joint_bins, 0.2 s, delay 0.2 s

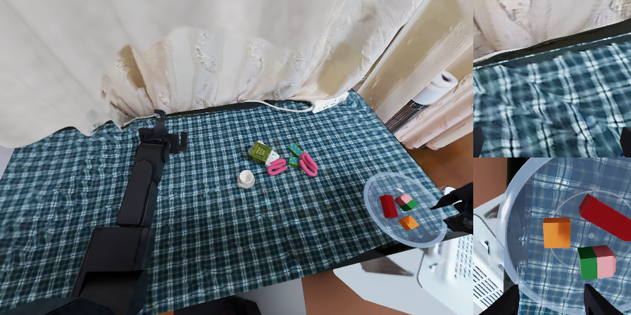R joints -57 90 95 -104 17 54 -5, 306 -506 114, -2 0 -100, 93 36 -2, 46. L joints 6 -8 -1 87 0 -1 -35, 607 260 62, 84 6 -54, -2 -99 -14, 99. Torso joints 60. Base. Camera 216 24 573, 50 -1 -87, 0 -100 1

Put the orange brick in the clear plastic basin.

127 128 128 127 128 128 128 121 128 128 128 128 128 128 128 253 128 128 128 128
